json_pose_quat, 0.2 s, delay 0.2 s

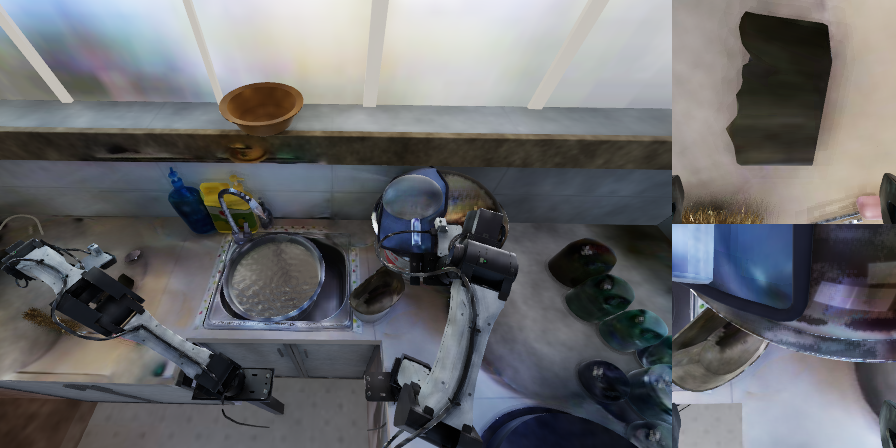R 196 -273 314, 47 2 -88, 0 -100 -2, 98. L 227 676 103, 15 11 -98, -31 -94 -15, 97. Camera -122 -49 887, 62 1 -79, 2 -100 0
{"right": {"position": [0.196, -0.273, 0.314], "rotation": [0.010, -0.971, 0.004, -0.240], "gripper": 0.098}, "left": {"position": [0.227, 0.676, 0.103], "rotation": [0.065, -0.982, 0.164, -0.065], "gripper": 0.097}}

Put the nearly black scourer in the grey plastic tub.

{"left": {"position": [0.234, 0.671, 0.097], "rotation": [0.058, -0.981, 0.173, -0.064], "gripper": 0.098}}
